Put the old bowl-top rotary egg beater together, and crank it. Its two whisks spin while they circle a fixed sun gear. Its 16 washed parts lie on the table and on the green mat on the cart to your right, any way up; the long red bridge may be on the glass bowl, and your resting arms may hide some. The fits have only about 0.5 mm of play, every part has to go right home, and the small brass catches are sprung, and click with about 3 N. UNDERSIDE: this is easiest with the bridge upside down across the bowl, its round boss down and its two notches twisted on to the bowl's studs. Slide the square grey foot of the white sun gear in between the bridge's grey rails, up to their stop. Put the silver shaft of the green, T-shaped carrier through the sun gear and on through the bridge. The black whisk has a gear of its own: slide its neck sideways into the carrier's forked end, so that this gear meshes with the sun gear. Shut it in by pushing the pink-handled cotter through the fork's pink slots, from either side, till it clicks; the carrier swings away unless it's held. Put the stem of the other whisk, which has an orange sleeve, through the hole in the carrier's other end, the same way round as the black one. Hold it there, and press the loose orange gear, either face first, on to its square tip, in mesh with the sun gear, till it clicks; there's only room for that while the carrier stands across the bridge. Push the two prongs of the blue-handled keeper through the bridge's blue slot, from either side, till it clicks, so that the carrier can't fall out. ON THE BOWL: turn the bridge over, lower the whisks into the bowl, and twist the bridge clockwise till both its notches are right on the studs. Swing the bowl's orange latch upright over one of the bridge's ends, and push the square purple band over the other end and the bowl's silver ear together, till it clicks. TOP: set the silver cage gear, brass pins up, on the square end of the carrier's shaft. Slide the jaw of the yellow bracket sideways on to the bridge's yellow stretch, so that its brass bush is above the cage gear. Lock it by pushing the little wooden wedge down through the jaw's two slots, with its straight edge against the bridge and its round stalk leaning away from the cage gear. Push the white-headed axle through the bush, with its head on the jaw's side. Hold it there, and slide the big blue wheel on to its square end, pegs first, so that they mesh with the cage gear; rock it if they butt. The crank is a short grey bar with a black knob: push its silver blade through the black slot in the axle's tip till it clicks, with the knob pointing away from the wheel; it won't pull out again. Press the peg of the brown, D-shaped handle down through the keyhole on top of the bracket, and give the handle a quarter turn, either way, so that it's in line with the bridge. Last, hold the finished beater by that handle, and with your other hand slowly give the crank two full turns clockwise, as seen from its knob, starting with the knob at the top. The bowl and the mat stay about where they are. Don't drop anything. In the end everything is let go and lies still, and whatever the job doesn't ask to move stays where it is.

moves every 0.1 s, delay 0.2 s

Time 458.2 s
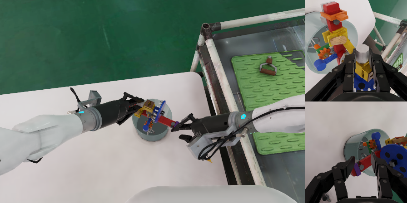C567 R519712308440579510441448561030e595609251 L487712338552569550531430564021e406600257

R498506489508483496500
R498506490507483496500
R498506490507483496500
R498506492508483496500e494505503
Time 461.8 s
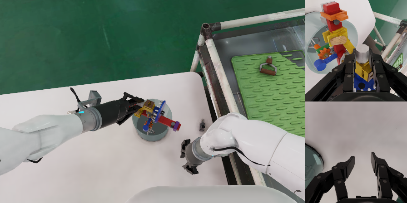C567 R528742290488599503522505403030e577615260 L487712338552569550531430564021e406600257

R504511502505482496500
R506511505506482495500
R505511506506482495500
R505512507507482495500
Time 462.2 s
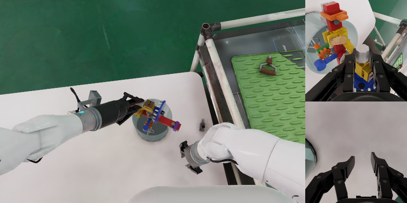C567 R531746292493599509547511412030e577617259 L487712338552569550531430564021e406600257

R507511509507483494500
R508510509507483494500
R508509512507483494500e499511496
R510509514508483493500e499512496
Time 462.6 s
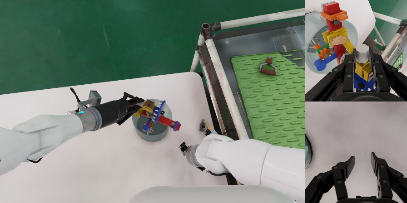C567 R534750296498598518568515428030e576619259 L487712338552569550531430564021e406600257

R513508516508485492500
R514506519508485491500
R512505522509485491500
R513502525510486491500
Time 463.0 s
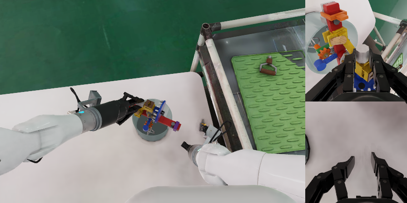C567 R540753303503596529583514447030e575622258 L487712338552569550531430564021e406600257

R514501524510487491500
R508500515506492494500
R507501511504494494500
R507500514505493494500
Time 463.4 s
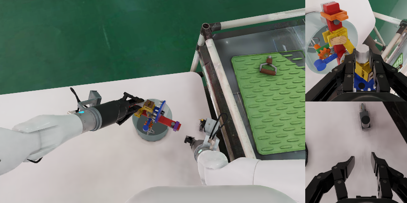C567 R545753314508590543593509464030e574625257 L487712338552569550531430564021e406600257

R508500514506493494500e500512494
R507500510504495495500e501512494
R507503507503498497500
R506504507502499498500
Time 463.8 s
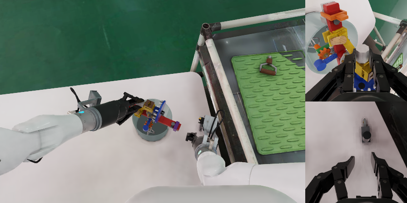C567 R548753320511585551597503475030e574628255 L487712338552569550531430564021e406600257

R504506504501498498500
R502505504
R500506503501498499500
R501505504502498499500
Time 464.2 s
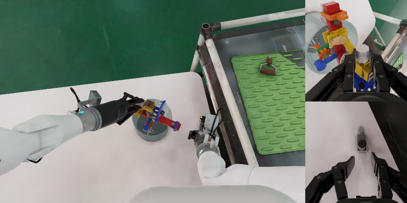C567 R551754323512584553597501476030e574631254 L487712338552569550531430564021e406600257

R500505501
R499503499
R500502499
R499502499
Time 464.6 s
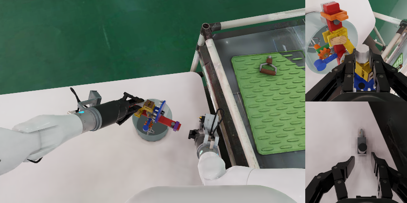C567 R551755324512583555598501478030e573632254 L487712338552569550531430564021e406600257

R499501499
R499501498
R499501498
R499501498
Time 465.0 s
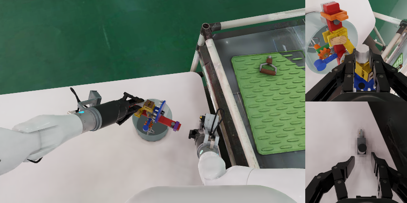C567 R551755324512583555598501478030e573632253 L487712338552569550531430564021e406600257

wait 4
R501505503
R502509506
R501510506
R498506503500499499500
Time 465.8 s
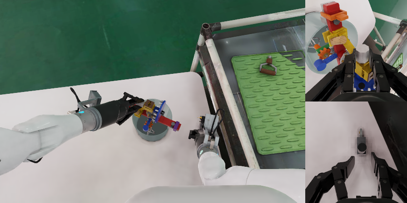C567 R552757325512583555597501478030e573633253 L487712338552569550531430564021e406600257

R498505502
R498506503
R500507504
R500507504
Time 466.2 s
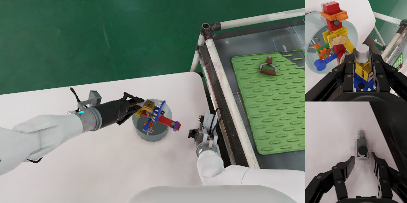C567 R552759327513582555598500478030e571635253 L487712338552569550531430564021e406600257

R499507504
R499504502
R498502500
R498500500
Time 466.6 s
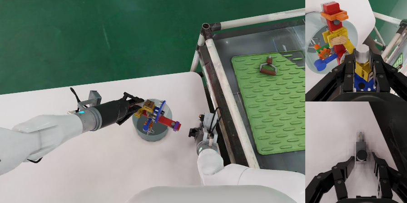C567 R553762328513582555598499478030e569636253 L487712338552569550531430564021e406600257

R498500500500500501470
R498500500500500500470
R498500500500500500482
R499500500500500500484
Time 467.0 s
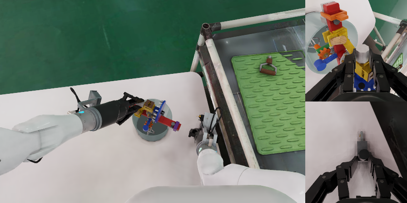C567 R552762328512582555598500478018e569636252 L487712338552569550531430564021e406600257

R500500500500500500484
R500500500500500500484
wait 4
R499489498499502502490
R497477496498504503490
R494475497497510506490
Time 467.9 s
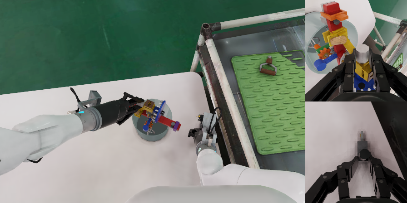C567 R551761326512583554598501478017e570635253 L487712338552569550531430564021e406600257

R491481495496514509490
R486486490495515512490
R486485490495515512490
R488484490495516511490
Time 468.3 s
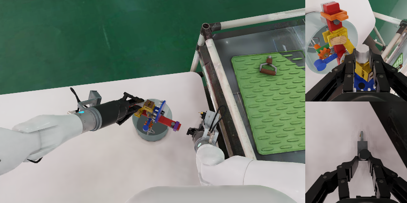C567 R548754324511587548593508465017e571629256 L487712338552569550531430564021e406600257

R486483490494516511490
R485484489494515511490
R486483490494515511490
R486484489494516511490
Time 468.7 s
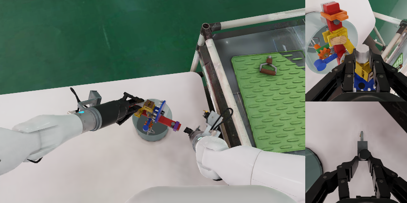C567 R542749318506592538581518444017e573623258 L487712338552569550531430564021e406600257

R486483491494516511490
R486483491494515510490
R488483492494516510490
R488484493494516511490
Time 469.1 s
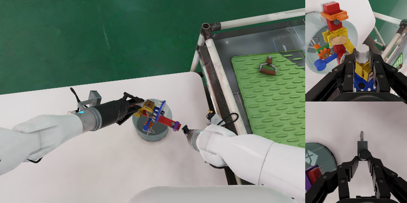C567 R536743313499596529564523426017e576619259 L487712338552569550531430564021e406600257

R489484494494516511490
R490484495494516511490
R489484495494515511490
R490484496494516511490
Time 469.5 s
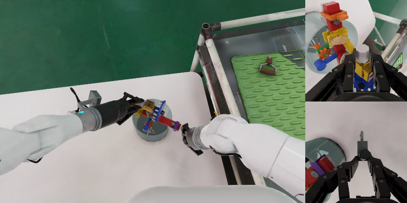C567 R530737309489597521542523412017e579616258 L488712338552569550531430564021e406600257

R491484496494516511490
R491484497494516511490
R491485498493516511490
R492485499493515511490
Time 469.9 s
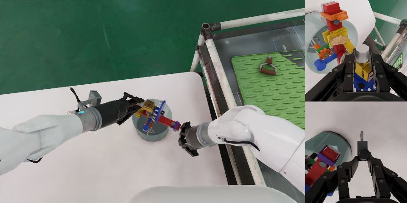C567 R525732306478596515519519404017e583615257 L488712338552569550531430564021e406600257

R492485498494515511490
R493486497493516510490
R492487498493515510490
R492486500493515511490
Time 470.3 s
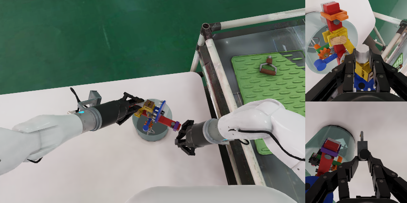C567 R521726305466594512495511401017e588615254 L488712338552569550531430564021e406600257

R493487499493516511490
R495487500493516511490
R494486501493515511490
R494486503493515511490
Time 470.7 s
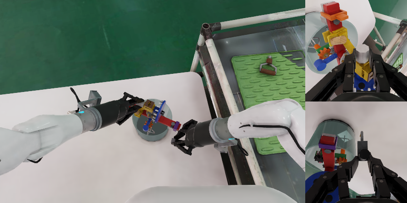C567 R518720304455589510474498404017e592616251 L488712338552569550531430564021e406600257

R494486503493515511490
R494487503492515511490
R495486504492515511490
R495486505492515511490
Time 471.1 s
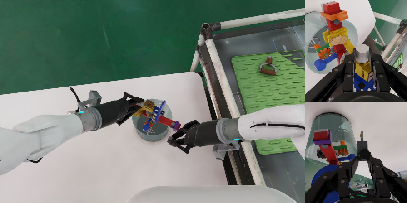C567 R514714305443581512454480414017e596618247 L488712338552569550531430564021e406600257

R496487505492515511490
R496487506492515511490
R496487506492515511490
R497487507492514511490
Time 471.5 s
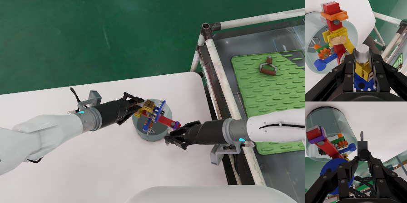C567 R512710306435574514443464426017e599620244 L488712338552569550531430564021e406600257

R497487507492514511490
R497488507491514511490e505512488
R497488507491514511490e505512487
R497489507491514512490
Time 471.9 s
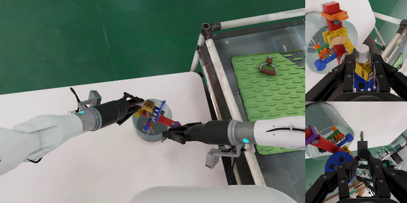C567 R510704308427566520437447444017e602623240 L488712338552569550531430564021e406600257

R497489508491514512490
R498489510491514511490
R498489510491513511490
R498489510491513511490
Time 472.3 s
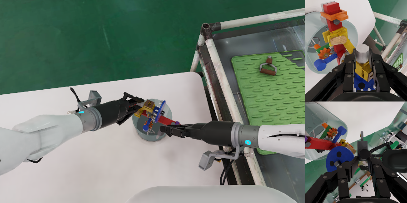C567 R508700311422557526438430465017e603628235 L488712338552569550531430564021e406600257

R499490511491513511490
R499490512491513511490
R499490512490513512490
R499491512490512512490
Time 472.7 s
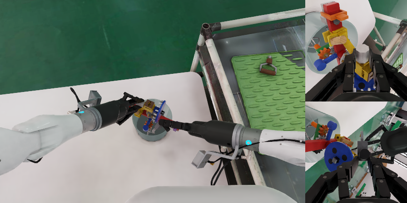C567 R506696314419549533445418486017e605630231 L488712338552569550531430564021e406600257

R500493512490512512490
R501494514490513511490
R499494513490513511490
R499493513491512512490
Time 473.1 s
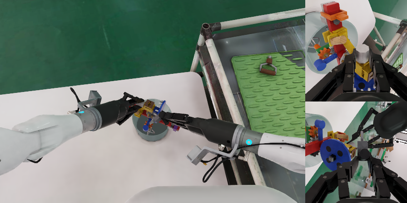C567 R506693320419540542461409511017e605634228 L488712338552569550531430564021e406600257

R502496514490512512490
R501497514489512512490
R499496515490512512490
R499497513491511511490
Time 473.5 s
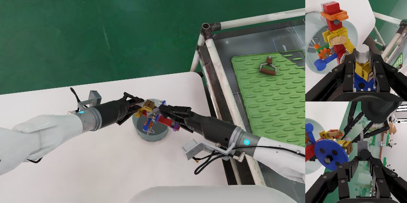C567 R506691324420535549477407528017e605637225 L488712338552569550531430564021e406600257

R500499511492509509490
R500498509493507507490
R500498509494506507490
R499499508494506507490
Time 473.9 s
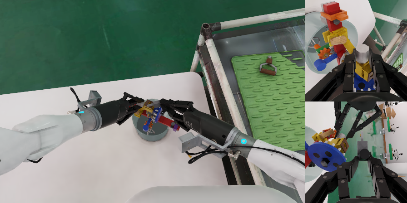C567 R506690329423531556495409542017e604640223 L488712338552569550531430564021e406600257

R500501508494507507490
R500499507495505505490
R499500503497503503490
R499498502
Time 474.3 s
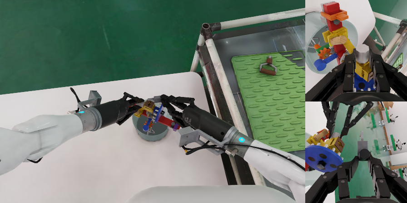C567 R507691332426529561508414551017e603641222 L488712338552569550531430564021e406600257

hold
hold
hold
hold
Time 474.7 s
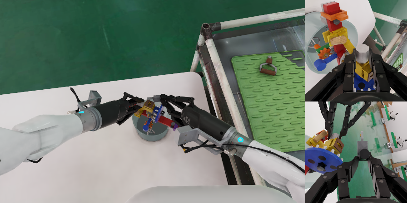C567 R506690333426529561509414551017e603641222 L488712338552569550531430564021e406600257

R501500506496504505490
R502501511491509510490
R502502514489511512490
R501503513489510512490
R500504512489510512490
R500505512488511512490
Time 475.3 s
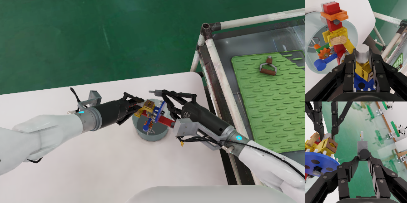C567 R508690338431527567527424559017e601643222 L488712338552569550531430564021e406600257

R500505511488510512490
R501505511489510511490
R501503513489510511490
R500503513489510512490
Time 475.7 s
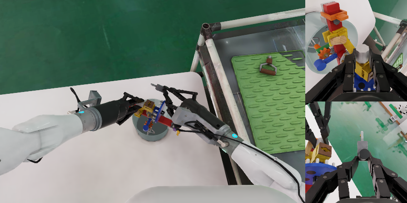C567 R509693343437528573550443565017e599645223 L488712338552569550531430564021e406600257

R501504513489510512490
R500505511489510512490
R500504511489509511490
R500505511488509511490
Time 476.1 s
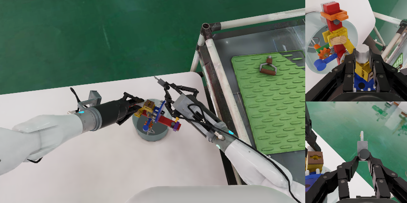C567 R510695347443530576566462565017e597645225 L488712338552569550531430564021e406600257

R501504511488510512490
R500504510488510512490
R499506508488509511490
R499505509489509511490
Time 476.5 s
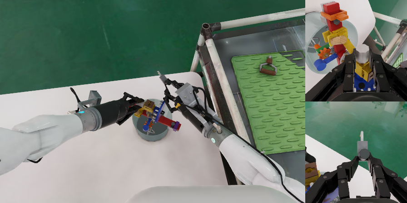C567 R510697352448535578579485559017e595644229 L488712338552569550531430564021e406600257

R500504508488509512490
R499504507488509512490
R501502507488510511490
R500503505488510511490
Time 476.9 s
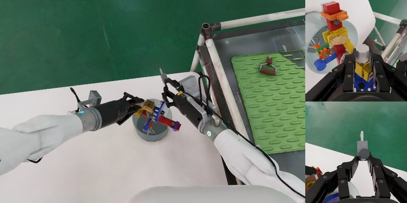C567 R511700355453542578588512546017e593642234 L488712338552569550531430564021e406600257

R500502504488509511490
R501503503488509511490
R501501502488509511490
R501501501487509511490e500484513
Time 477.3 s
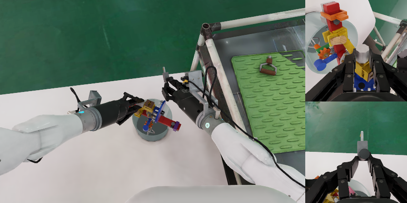C567 R512702356457548576590531532017e592639238 L488712338552569550531430564021e406600257

R501499500487509512490e501482513
R502498499488509511490
R504499497488509511490
R505499496488509511490
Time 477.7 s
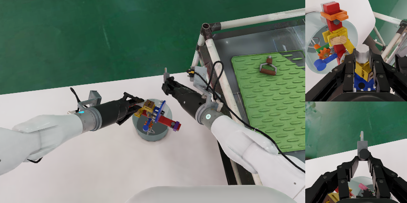C567 R512703356458555572586550512017e592634242 L488712338552569550531430564021e406600257

R505498496487509511490
R506498495487510511490
R506496494487510511490
R506496493488509511490
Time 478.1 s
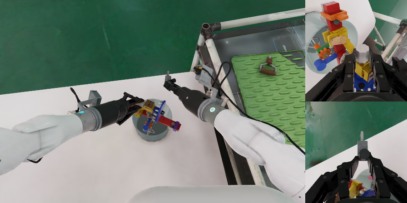C567 R513703353457562566575565488017e592628245 L488712338552569550531430564021e406600257

R506494494488510511490
R507495493487510511490
R506494492487509511490
R506493492488510512490
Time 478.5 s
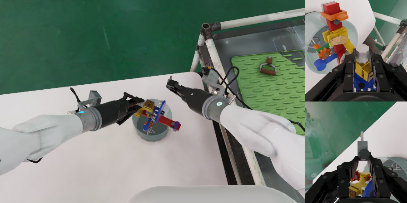C567 R514702349456567560564570469017e594625246 L488712338552569550531430564021e406600257

R506493491488510512490
R506494490487509511490
R506493490487510511490
R504492490488510511490
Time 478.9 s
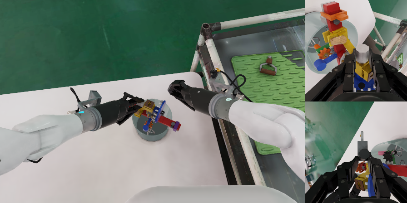C567 R515701345452570553547571448017e595622246 L488712338552569550531430564021e406600257

R504493489488509511490
R505493490488509512490
R504493490487510512490
R504494489487510512490
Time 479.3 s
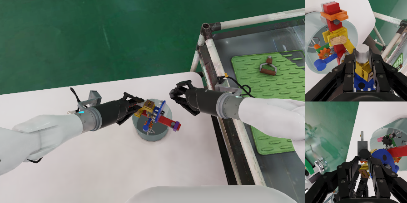C567 R516698340447571546528566430017e597620246 L488712338552569550531430564021e406600257

R503495489487509512490
R503494490487509512490
R502497488487509512490
R500496489487510512490
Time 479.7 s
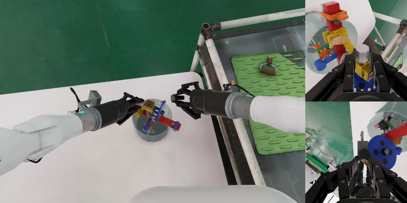C567 R517696335441570540507554416017e598620245 L488712338552569550531430564021e406600257

R500497489487510512490
R499497490488509512490
R499498491487509512490
R499498492487509512490
